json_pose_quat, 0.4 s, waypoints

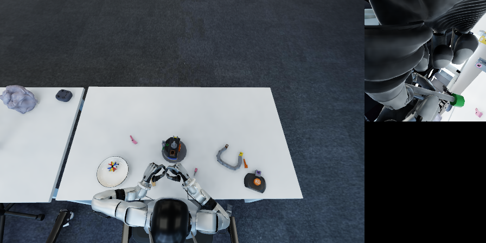R 201 55 186, -28 95 12, 83 17 54, 5, tips -42 82 125, -38 101 124, -32 75 77, -47 78 73, -57 81 60. L 219 60 162, 23 -95 -22, 82 6 57, 5, tips 16 86 127, 12 105 126, 14 81 76, 29 84 75, 42 84 66. Camera -6 -28 1121, 48 2 -88, 8 -100 2
{"right": {"position": [0.201, 0.055, 0.186], "rotation": [0.448, -0.232, -0.620, -0.600], "gripper": 0.005, "thumb": [-0.042, 0.082, 0.125], "index": [-0.038, 0.101, 0.124], "middle": [-0.032, 0.075, 0.077], "ring": [-0.047, 0.078, 0.073], "little": [-0.057, 0.081, 0.060]}, "left": {"position": [0.219, 0.060, 0.162], "rotation": [0.584, 0.649, 0.437, -0.216], "gripper": 0.005, "thumb": [0.016, 0.086, 0.127], "index": [0.012, 0.105, 0.126], "middle": [0.014, 0.081, 0.076], "ring": [0.029, 0.084, 0.075], "little": [0.042, 0.084, 0.066]}}

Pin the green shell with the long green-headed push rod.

{"right": {"position": [0.202, 0.055, 0.187], "rotation": [0.446, -0.233, -0.620, -0.602], "gripper": 0.000}, "left": {"position": [0.218, 0.060, 0.162], "rotation": [0.582, 0.649, 0.439, -0.219], "thumb": [0.016, 0.085, 0.127], "index": [0.012, 0.106, 0.126]}}
